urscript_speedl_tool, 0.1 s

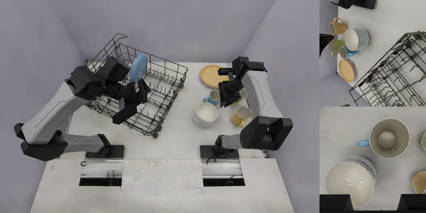R 319 672 380, -11 99 13, 99 10 11, 19. L -72 529 355, 62 77 11, -75 63 -18, 74. Camera 855, 0 87 49, 100 0 0

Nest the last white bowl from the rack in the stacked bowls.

halt
